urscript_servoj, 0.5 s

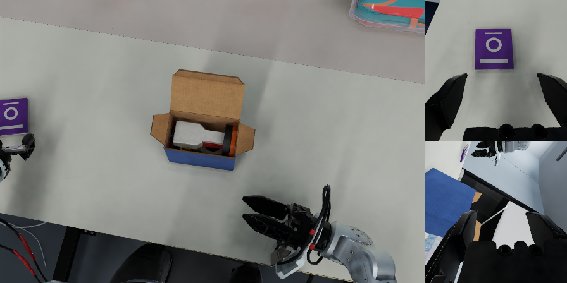R joints -20 -63 30 -5 -86 -34 -57, 210 -60 131, 7 99 10, -53 -5 85, 58. L joints 31 72 32 -7 -87 39 15, 218 397 50, 63 25 -73, 37 -93 1, 81. Camera 115 -26 899, 24 7 -97, 28 -96 0
servoj([-0.3459, -1.0995, 0.5201, -0.0792, -1.4999, -0.5905, -0.9958]) # right
rq_move(74) # right
servoj([0.5388, 1.2613, 0.5546, -0.1182, -1.5102, 0.6771, 0.2601]) # left
rq_move(3) # left

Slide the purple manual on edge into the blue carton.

servoj([0.5558, 1.2516, 0.5665, -0.1125, -1.5076, 0.6763, 0.2717]) # left
rq_move(2) # left
